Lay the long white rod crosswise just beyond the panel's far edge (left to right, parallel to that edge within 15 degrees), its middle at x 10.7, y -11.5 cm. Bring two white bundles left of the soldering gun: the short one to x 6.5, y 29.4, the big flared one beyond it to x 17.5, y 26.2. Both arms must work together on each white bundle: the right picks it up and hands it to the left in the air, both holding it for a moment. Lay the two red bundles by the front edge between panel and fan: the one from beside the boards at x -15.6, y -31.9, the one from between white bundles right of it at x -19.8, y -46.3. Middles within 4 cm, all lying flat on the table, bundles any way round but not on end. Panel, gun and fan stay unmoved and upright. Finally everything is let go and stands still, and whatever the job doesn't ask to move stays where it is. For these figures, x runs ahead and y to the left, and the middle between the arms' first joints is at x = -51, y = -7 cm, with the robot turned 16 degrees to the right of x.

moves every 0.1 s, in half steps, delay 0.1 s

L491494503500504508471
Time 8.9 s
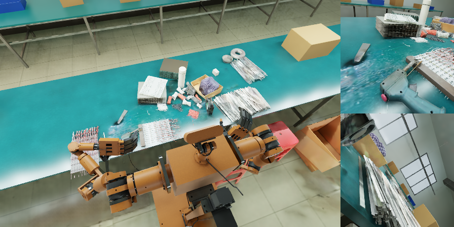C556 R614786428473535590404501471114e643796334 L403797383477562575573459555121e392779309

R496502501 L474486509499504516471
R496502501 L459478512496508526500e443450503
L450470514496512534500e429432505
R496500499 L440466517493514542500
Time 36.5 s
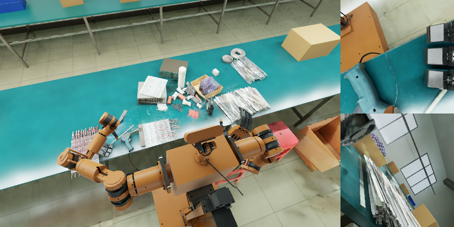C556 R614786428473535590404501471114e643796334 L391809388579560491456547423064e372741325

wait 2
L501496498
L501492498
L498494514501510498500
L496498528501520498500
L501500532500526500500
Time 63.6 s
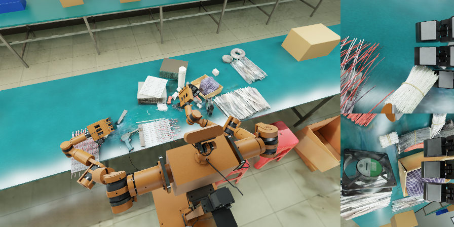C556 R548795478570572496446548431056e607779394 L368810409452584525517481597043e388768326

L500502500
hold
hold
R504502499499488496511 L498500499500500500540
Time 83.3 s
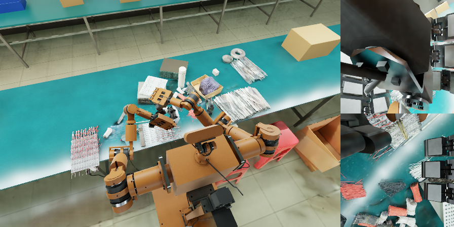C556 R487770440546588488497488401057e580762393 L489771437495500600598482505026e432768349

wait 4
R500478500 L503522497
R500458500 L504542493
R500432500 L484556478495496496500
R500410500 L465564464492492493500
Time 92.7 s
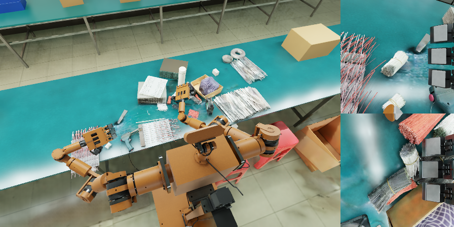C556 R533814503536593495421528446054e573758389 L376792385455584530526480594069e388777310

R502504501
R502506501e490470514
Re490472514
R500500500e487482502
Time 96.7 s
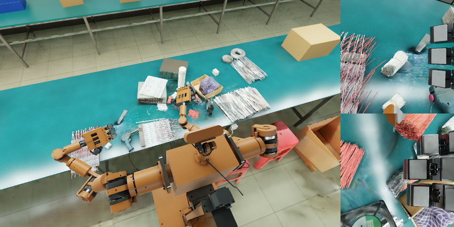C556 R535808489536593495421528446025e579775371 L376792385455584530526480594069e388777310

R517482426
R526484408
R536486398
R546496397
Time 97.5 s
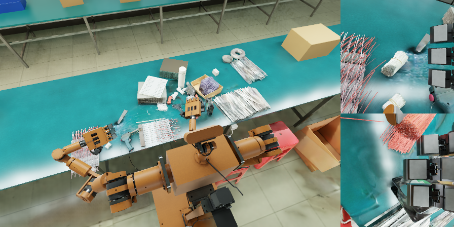C556 R552803451536593495421528446025e593787332 L376792385455584530526480594069e388777310

R571514413
R576520431
R576528452
R567528466
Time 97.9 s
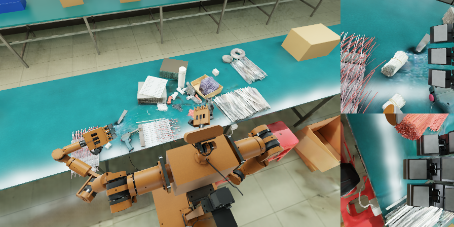C556 R567805435536593495420528446025e609789317 L376792385455584530526480594069e388777310

R560526477
R540524485
R524526491
R512526495
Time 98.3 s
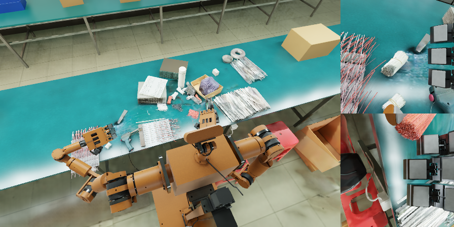C556 R578810430536593495420528446025e620789312 L376792385455584530526480594069e388777310

R503526499
R500514500
hold
R498500499500500500538
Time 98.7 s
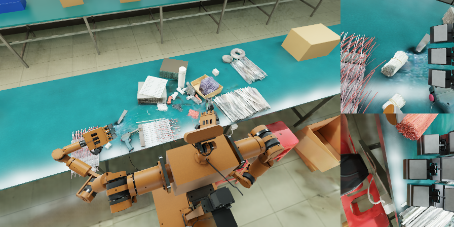C556 R579815430536593494420528446025e623790313 L376792385455584530526480594069e388777310

R497500497500500500538
R497500495500500500509
R495500494
R495480494
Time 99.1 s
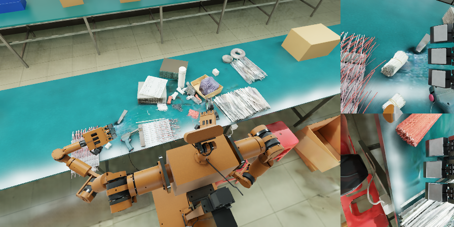C556 R578814429536593495421528446061e623790313 L376792385455584530526480594069e388777310

R495458494
R484432497
R477414499
R440434523498494508516
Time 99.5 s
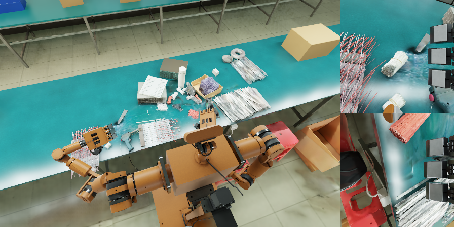C556 R576803428538593495421529446061e617788311 L376792385455584530526480594069e388777310

R406458546495490511516
R392478557493490510500
R388490564495490511500
R392498571495490511521
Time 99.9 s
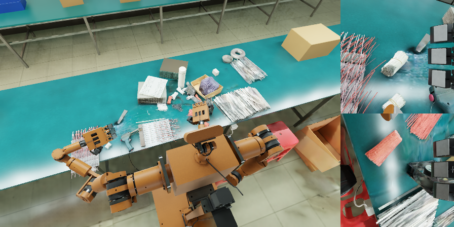C556 R558796438532594494423522440076e599786318 L376792385455584530526480594069e388777310

R399498576495490509521
R406502582495488509505
R410502587495490509500
R414504595495490509500e468486622
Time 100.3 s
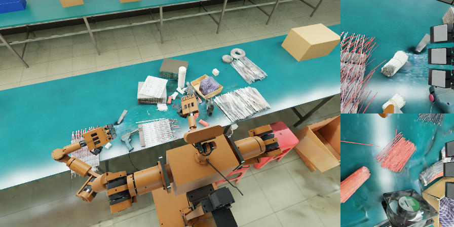C556 R536797455527596492427515433096e588785339 L376792385455584530526480594069e388777310

R419504600495490509500
R421504599495490509500
R422504597495490509500
R428502591496490507500
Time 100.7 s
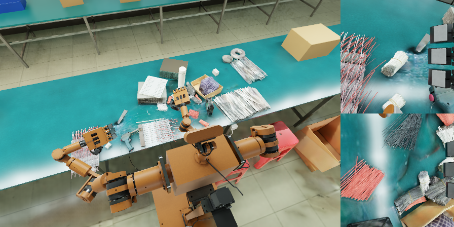C556 R520798473521597489431507428096e582780360 L376792385455584530526480594069e388777310

R437502583496492505500
R450502566497494503500
R460504555497494501500
R469498541
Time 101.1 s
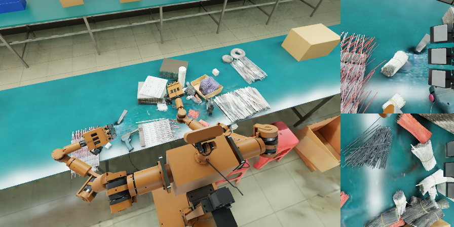C556 R505800491515598486436500424096e576768380 L376792385455584530526480594069e388777310

R478496529499498502500
R491496516
R499498504
hold
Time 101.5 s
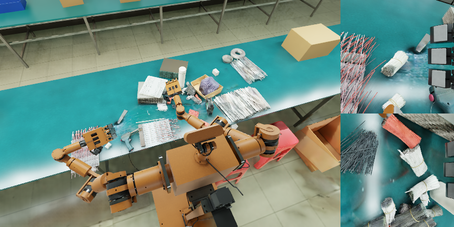C556 R502800497514598486436498423096e574762387 L376792385455584530526480594069e388777310

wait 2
R503510499506500495495
R503520497511500491495
R504532495509502490500
R503538497506502494500
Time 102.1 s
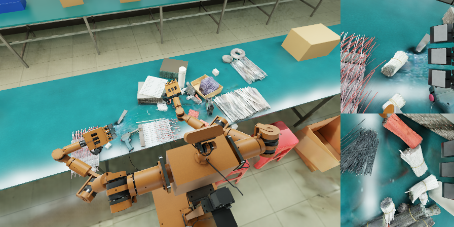C556 R502803496518598491437504423091e575762386 L376792385455584530526480594069e388777310

R503532499
R502524501
R502512501
hold
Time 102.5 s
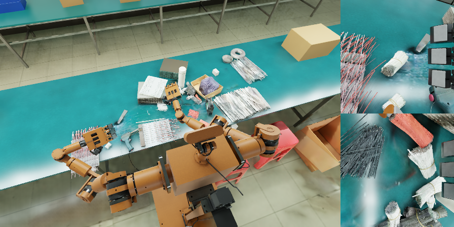C556 R503810496519598492436506423091e574762386 L376792385455584530526480594069e388777310

hold
hold
R498502499500500500495
R496502499500500500495
R496502499
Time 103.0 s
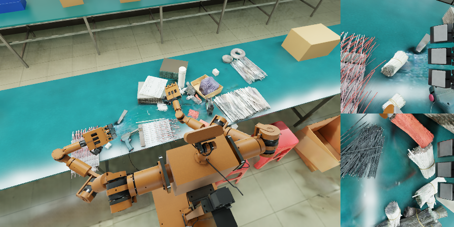C556 R503810496519598492436506423085e574762386 L376792385455584530526480594069e388777310

R496504499
R496504499
R496504499
R498506499
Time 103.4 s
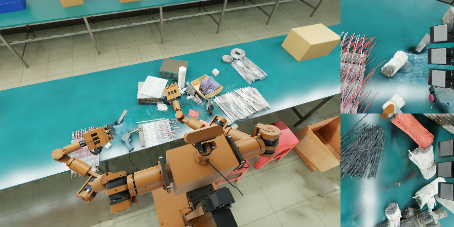C556 R502811496519598492437506423085e574762386 L376792385455584530526480594069e388777310

R498506499
R498504499
R497504501
R497506501
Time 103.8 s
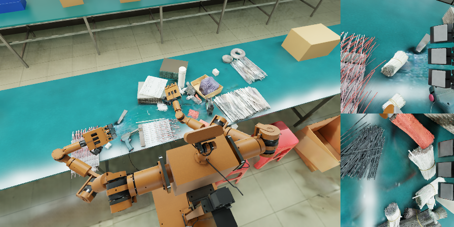C556 R502811496519598493437507423085e574762386 L376792385455584530526480594069e388777310

R498506499
R498506499
R497506501
R498504499
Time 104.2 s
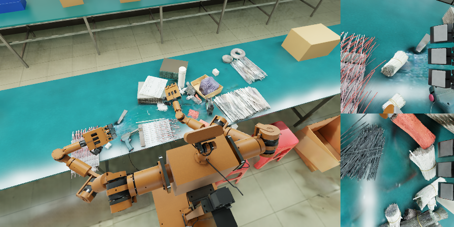C556 R503812496519598493437507423085e574762386 L376792385455584530526480594069e388777310

R498504499
R498506499
R498506499
R497506501
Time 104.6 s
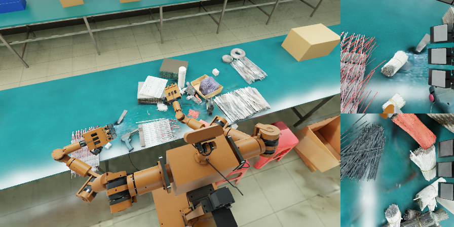C556 R503812496519598494437507423085e574762386 L376792385455584530526480594069e388777310

R496504501
hold
hold
hold
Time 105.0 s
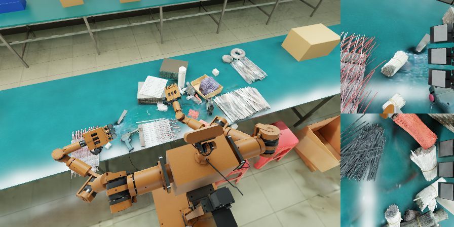C556 R503813496520598494437508422085e574762386 L376792385455584530526480594069e388777310

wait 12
R502500501500498500507
R502500501500496500507
R504504499500494500500
R502502501500494500500
hold
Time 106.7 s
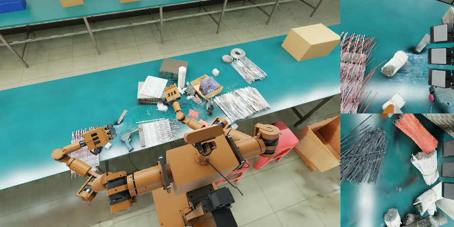C556 R501813495519598494440507420091e575764385 L376792385455584530526480594069e388777310

hold
hold
hold
hold
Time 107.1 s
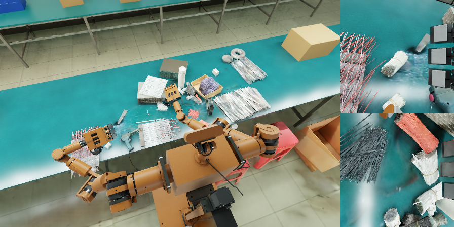C556 R502814495520598494441507420091e576764385 L376792385455584530526480594069e388777310

hold
hold
R501500503
R501502504
R501502504
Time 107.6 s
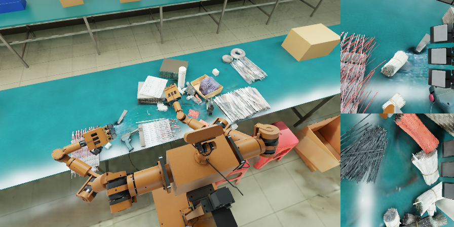C556 R502814495519598494441507420091e576764386 L376792385455584530526480594069e388777310

R501502504
hold
R499502502
R500504500
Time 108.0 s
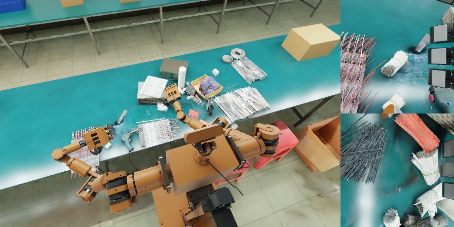C556 R502815496519598493441506420091e576764386 L376792385455584530526480594069e388777310

R502504501
R500504500
hold
hold
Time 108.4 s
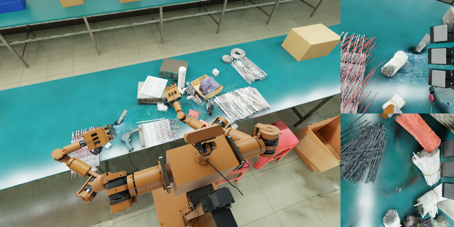C556 R502815496519598493441506420091e576763387 L376792385455584530526480594069e388777310

hold
hold
R501498504500500500496
R500500506
R498500508500500500496
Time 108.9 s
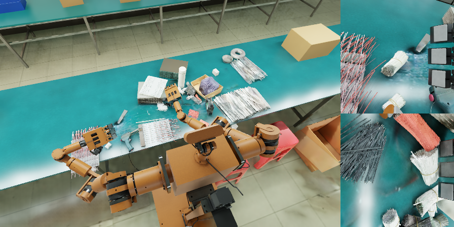C556 R502815497519598494441506420086e576763387 L376792385455584530526480594069e388777310

R498498508500500500494
R499496504
R499496502
hold
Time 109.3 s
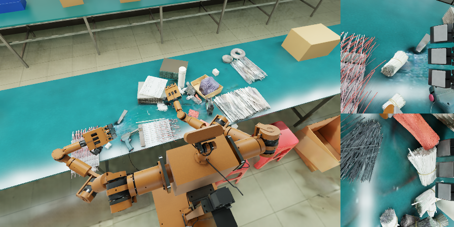C556 R503815498519598493440506420080e575761388 L376792385455584530526480594069e388777310

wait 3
R499500502500500500492
R499500502500500500492
R499498502
hold
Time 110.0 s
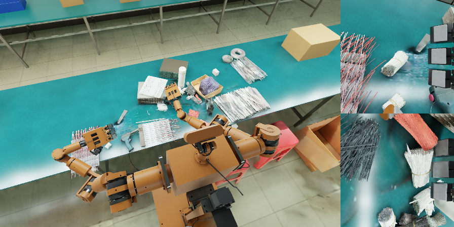C556 R503814499519598494440507420071e575761389 L376792385455584530526480594069e388777310

R499498502
R499496502
R500492500500500500496
R500488500
R501482498
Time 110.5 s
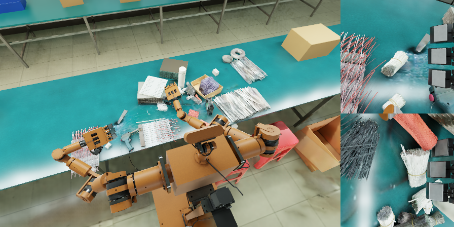C556 R502813498520598494441507420066e575761388 L376792385455584530526480594069e388777310

R501478496
R501478496499500502493
R506478495500500500494
R501488496
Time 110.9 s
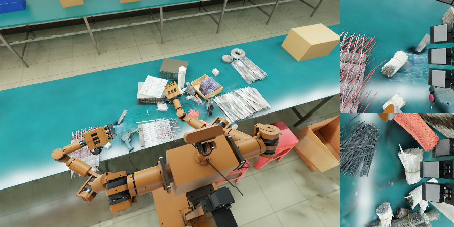C556 R502808497520598494441507420059e576763386 L376792385455584530526480594069e388777310

hold
hold
hold
hold
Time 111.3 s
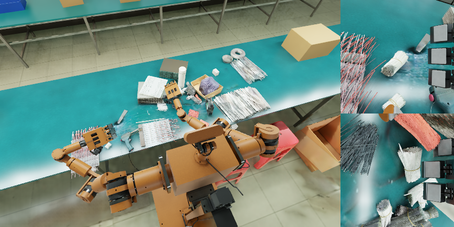C556 R502807497520598494441507420059e577765385 L376792385455584530526480594069e388777310

hold
R509490486
R517480472500498500500
R527476452498496499500
R535474435498494499500
R543484415499490497500
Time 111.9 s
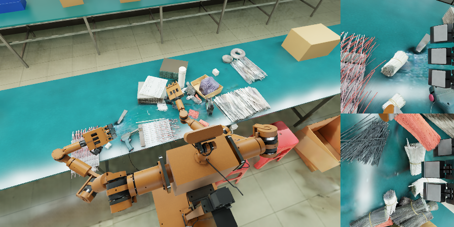C556 R508802490523597495443509419059e579773375 L376792385455584530526480594069e388777310

R546492399497486495500
R546500393495484494500
R540506391495482494500
R540506391497482497500e584556451
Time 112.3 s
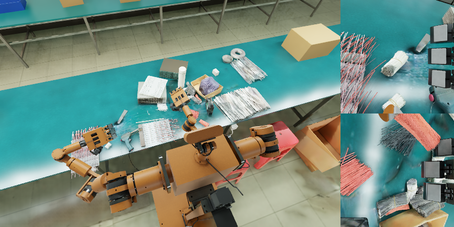C556 R520800470531595497452513413059e585783354 L376792385455584530526480594069e388777310

R542504392497484495500e639574518
R551506396499484489500
R555508398498482487500
R549520402499484491500e617526520
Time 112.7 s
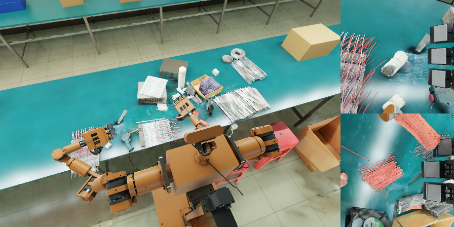C556 R528799447535594500464513408059e608794350 L376792385455584530526480594069e388777310

R547532410500488494500
R539540428500492494500
R532544443499496496500e572504497
R524538455e566500518
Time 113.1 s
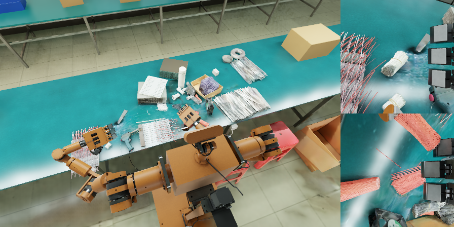C556 R536805429538593502472513405059e627798348 L376792385455584530526480594069e388777310

R522530469501498496500
R511530485
R503526497
R502514501e512498516
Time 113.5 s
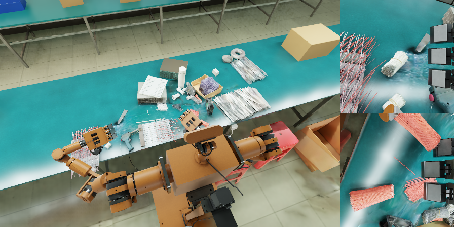C556 R540811424539592503473514405059e636798349 L376792385455584530526480594069e388777310

Re507498517
R500500500501500498534
R501500498501500498534
R501500496500500500508
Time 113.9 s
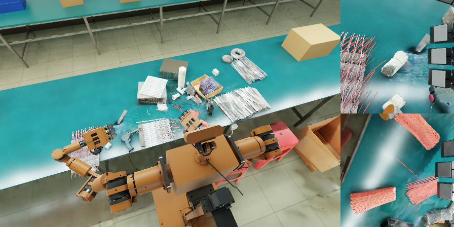C556 R540813423540592503474514405088e637797351 L376792385455584530526480594069e388777310

R501500496
R501478496
R501456498e490498526
R499432497e479498548
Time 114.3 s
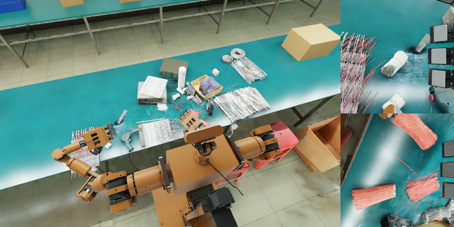C556 R541810423540591503474515405091e636797352 L376792385455584530526480594069e388777310

R501412504
R498418512
R497426516e467484580
R499444516e479480588
